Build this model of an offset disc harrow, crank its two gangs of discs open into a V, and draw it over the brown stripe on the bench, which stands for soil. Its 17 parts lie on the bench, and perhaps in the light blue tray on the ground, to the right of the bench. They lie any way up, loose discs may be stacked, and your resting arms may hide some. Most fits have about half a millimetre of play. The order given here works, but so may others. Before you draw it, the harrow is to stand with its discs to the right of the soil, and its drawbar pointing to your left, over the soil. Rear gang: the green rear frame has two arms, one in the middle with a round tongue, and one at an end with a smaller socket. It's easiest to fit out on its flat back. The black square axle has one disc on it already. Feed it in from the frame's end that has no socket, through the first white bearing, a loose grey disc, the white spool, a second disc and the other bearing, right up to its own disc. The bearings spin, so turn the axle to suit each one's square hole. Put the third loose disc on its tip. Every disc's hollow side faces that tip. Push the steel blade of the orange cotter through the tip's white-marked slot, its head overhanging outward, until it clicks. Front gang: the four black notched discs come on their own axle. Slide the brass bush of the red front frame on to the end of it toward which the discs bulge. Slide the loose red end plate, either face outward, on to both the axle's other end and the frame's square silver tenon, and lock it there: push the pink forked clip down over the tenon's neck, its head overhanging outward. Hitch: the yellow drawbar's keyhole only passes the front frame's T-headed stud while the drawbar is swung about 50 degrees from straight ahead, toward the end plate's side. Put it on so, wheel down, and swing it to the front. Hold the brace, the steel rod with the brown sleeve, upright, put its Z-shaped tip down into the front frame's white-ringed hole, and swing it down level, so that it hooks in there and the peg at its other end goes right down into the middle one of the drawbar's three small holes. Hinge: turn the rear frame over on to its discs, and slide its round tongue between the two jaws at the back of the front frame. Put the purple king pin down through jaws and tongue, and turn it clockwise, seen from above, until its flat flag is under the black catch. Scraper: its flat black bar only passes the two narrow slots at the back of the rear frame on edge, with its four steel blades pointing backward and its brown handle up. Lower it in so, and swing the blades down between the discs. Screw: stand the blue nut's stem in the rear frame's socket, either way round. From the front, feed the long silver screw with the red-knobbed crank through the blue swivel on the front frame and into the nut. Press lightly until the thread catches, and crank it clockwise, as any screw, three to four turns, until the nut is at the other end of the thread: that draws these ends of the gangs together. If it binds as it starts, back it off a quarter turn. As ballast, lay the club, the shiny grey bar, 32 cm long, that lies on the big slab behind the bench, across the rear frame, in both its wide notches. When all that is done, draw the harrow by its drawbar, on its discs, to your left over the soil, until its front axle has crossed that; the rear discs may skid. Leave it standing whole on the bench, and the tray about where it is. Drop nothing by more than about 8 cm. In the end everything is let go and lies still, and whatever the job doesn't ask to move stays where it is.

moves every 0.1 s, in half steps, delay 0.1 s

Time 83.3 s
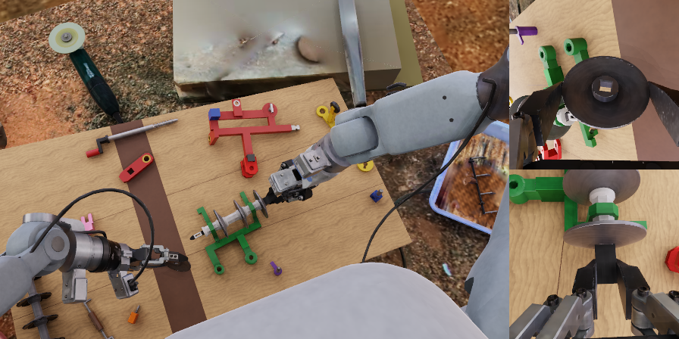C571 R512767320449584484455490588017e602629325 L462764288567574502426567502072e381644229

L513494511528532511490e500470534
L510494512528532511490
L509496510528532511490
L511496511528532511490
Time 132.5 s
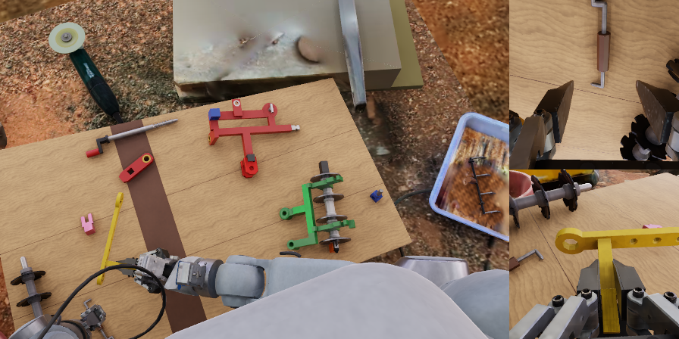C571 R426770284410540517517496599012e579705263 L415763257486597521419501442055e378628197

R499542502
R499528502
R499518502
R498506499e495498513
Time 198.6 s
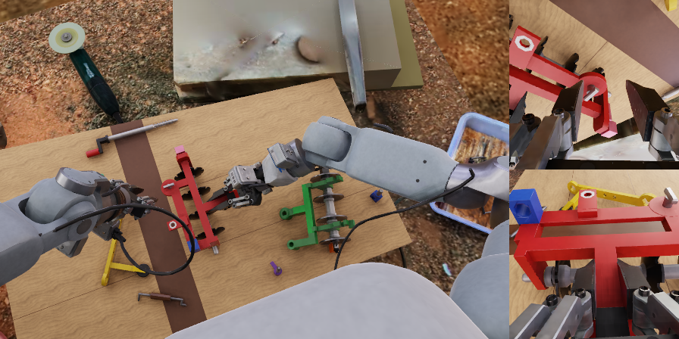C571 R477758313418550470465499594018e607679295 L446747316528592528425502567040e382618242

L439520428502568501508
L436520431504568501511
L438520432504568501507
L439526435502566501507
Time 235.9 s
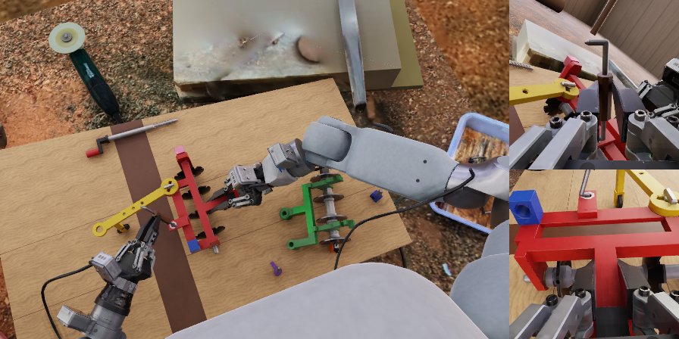C571 R477758313419550470465499594018e607679295 L454738308538500593576443469012e422683167

L489508507491500478490
L492506505493500485490
L497504503
hold
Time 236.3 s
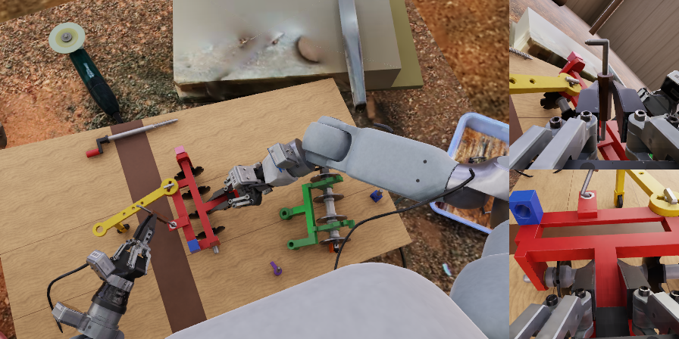C571 R477758313419550470465499594018e607679295 L452739309538500592569433472012e422684168

hold
hold
L494506504494502487490
L489510507488502474490
L487514506488500470490
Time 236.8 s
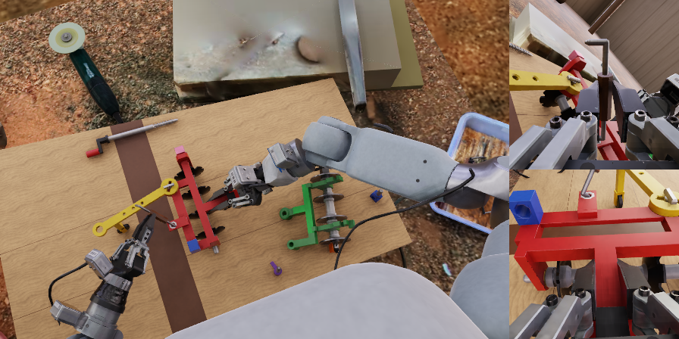C571 R477758313418550470465499594018e607679295 L451739310539501592564428474012e422684169

L487516506488500470490
L487518506486500469490
L489518507486500469490
L492516505488500470490
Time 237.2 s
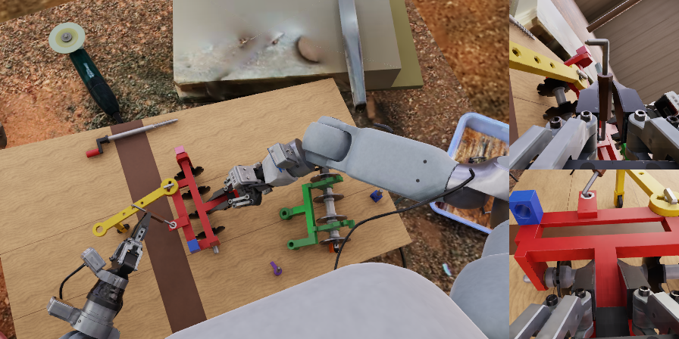C571 R477758313418550470465499594018e607679295 L448743311539501592543411483012e422686171

L492514504490500475490
L494512504492500480490
L494512504492500480490
L496512505491500479490
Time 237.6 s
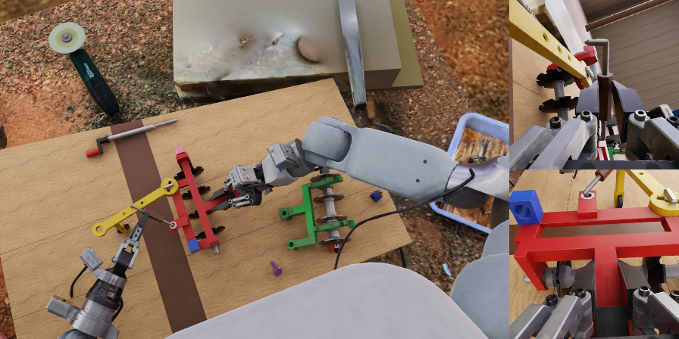C571 R477758313418550470465499594018e607679295 L447746311539500592527404489012e423688173

L495512502491500479490
L497508501495500490490
hold
hold
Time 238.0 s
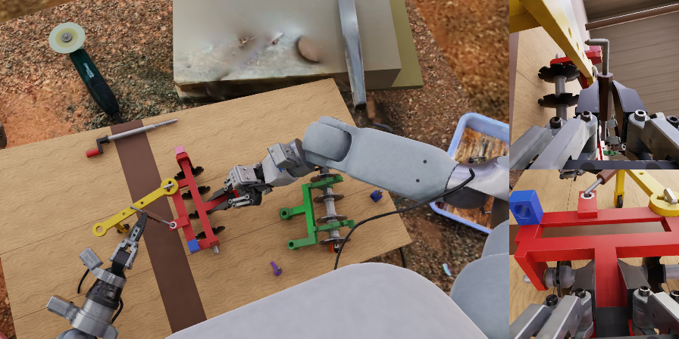C571 R477758313418550470465499594018e607679295 L446748312539501592519402493012e423689174

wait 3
L502500501498500495490
L502502501497500490490
L502506501495500490490
L500506500496498488490
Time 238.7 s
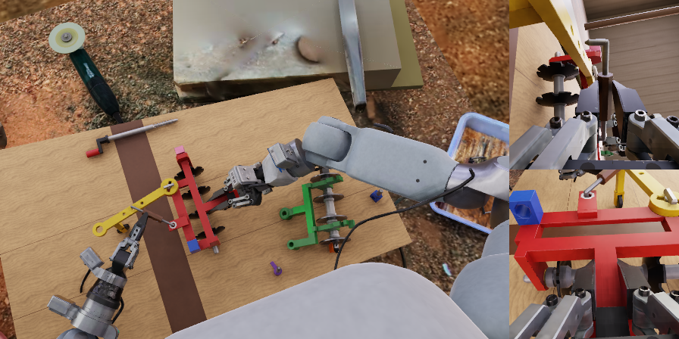C571 R477758313418550470465499594018e607679295 L446748312539501592515401494012e423689175

L500504500495498490490
L500504500496500492490
L500504500496500492490
L500504500496500492490
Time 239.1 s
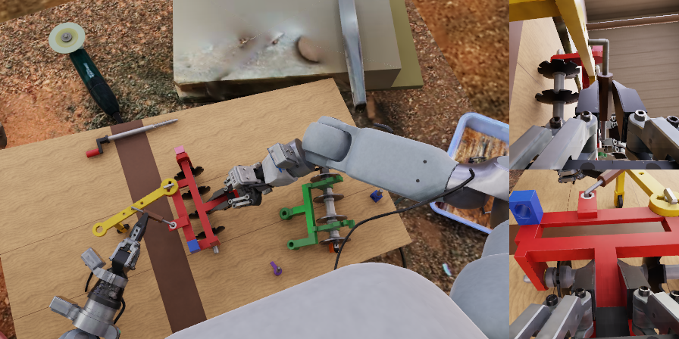C571 R477758313418550470465499594018e607679295 L446749312539501592508400497012e424690175

L499506502496500492490
L499506502495502490490
L497506501495500490490
L497506501495500490490
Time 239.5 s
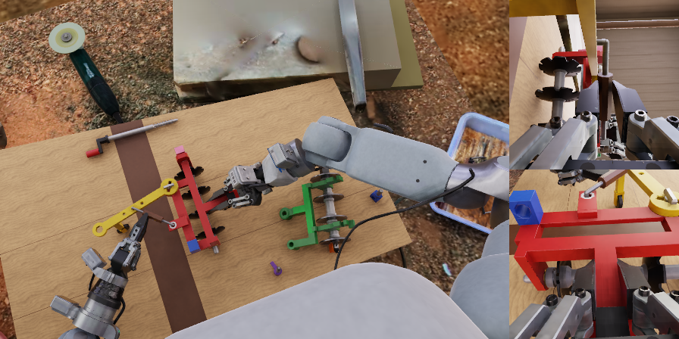C571 R477758313418550470465499594018e607679295 L446750312539501592502400500012e424690176

L499506502495500490490
L499506502497500490490
L499504502498500495490
L498504499
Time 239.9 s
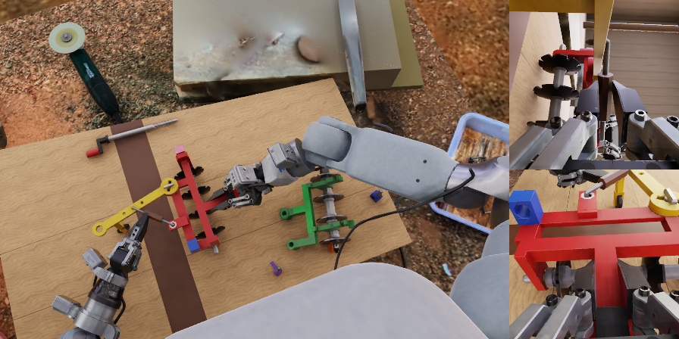C571 R477758313418550470465499594018e607679295 L446751312539500592496400502012e425691176

hold
hold
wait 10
R500500500500500500514 L500502500500500500514
R500500500500500500511 L500502500500500500511
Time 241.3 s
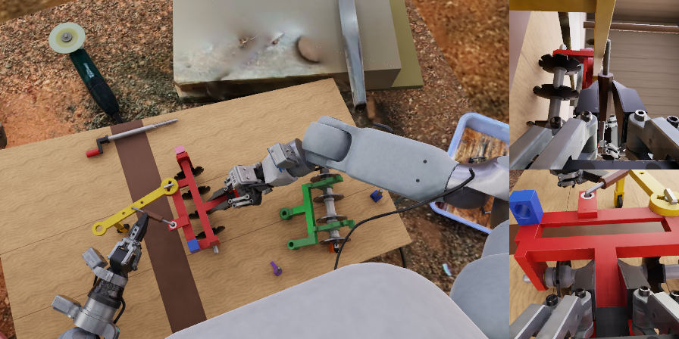C571 R477758313418550470465499594018e607679295 L446751312539501592496400502013e425691177

R500500500500500500509 L500502500500500500508
L502494501
L502494501
L502494501
